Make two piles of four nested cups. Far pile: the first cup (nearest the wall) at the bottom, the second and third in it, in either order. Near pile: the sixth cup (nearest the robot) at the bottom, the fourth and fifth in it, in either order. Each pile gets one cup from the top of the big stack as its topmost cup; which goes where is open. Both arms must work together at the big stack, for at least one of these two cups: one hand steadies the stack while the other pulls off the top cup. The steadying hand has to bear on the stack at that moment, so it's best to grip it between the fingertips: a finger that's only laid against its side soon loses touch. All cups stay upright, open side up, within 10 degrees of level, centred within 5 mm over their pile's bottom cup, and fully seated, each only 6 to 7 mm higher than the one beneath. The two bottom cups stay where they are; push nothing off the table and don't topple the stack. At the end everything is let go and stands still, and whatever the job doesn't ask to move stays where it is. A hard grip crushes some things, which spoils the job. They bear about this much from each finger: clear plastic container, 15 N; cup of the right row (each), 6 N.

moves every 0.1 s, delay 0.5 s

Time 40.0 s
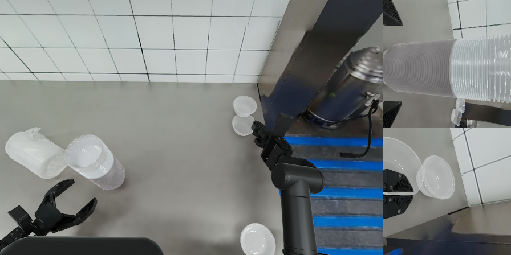C557 R572684372497552585597522489004e565643234 L416675302554526580583500444109e380621173

R505485530
R503486530
R502492529
R502498528
R500499525
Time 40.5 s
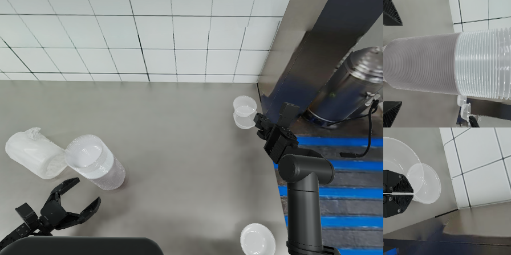C557 R573672376497552585597522489004e566640239 L417676303556526578581500442109e379623176

R500498520
R499499516
R499499512
R498499510
R498499509
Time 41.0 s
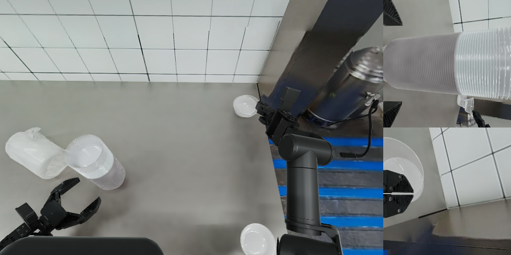C557 R576669389498552585597522489004e565634251 L417676303557526578581500441109e379623176

R498499509
R498499509
R498499508
R498499508
R498499506
